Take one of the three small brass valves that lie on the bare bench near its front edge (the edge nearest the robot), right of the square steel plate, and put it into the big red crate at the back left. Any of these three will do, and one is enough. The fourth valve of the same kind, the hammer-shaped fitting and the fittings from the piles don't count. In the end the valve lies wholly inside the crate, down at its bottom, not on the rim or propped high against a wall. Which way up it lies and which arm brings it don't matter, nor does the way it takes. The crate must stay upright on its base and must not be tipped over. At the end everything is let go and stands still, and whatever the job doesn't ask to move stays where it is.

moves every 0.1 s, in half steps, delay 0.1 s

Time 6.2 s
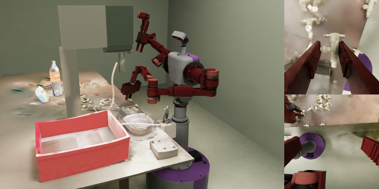C520 R494605816473595487466503594092e509592893 L471692742475592530577500563026e517626632

hold
hold
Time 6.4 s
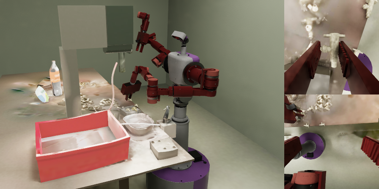C520 R494605816473595487466503594092e509592893 L471692742475592530577500563026e517626631

L505496476
L512492453500498500490
L520488417500494500490
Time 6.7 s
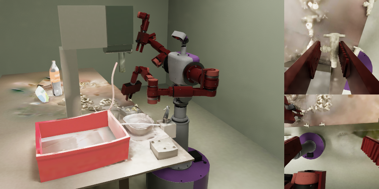C520 R494605816473595487466503594092e509592893 L472691737475592530577500564026e517626627

L527484393500494500490
L526482377500492500490
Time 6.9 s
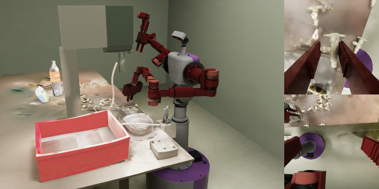C520 R494605816473595487466503594092e509592893 L475690727475592530576500565026e519625616

L526480371500490500490
L526476369500490500490
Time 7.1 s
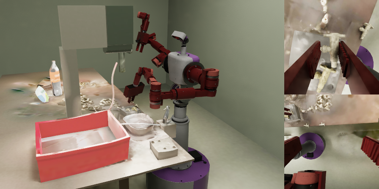C520 R494605816473595487466503594092e509592893 L478688713474592529573499568026e522625604

L524474367500488500490
L520474369500486500490
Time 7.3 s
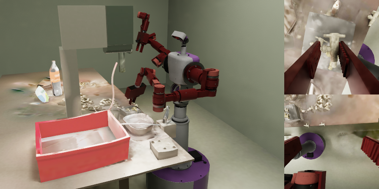C520 R494605816473595487466503594092e509592893 L481685700473592528571500571026e527625592

L518474369500486500490
L516470369500486500490
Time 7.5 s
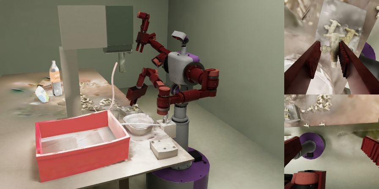C520 R494605816473595487466503594092e509592893 L483682686472592526567500574026e534625581

L512468368500484500490e576518412
L506464368500480502490e578520422
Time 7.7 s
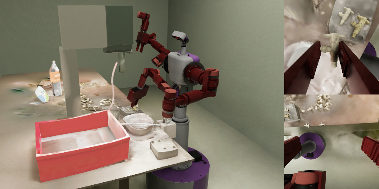C520 R494605816473595487466503594092e509592893 L484678672470592524563500578026e542626572

L502464370500478500490
L494458372500476500490
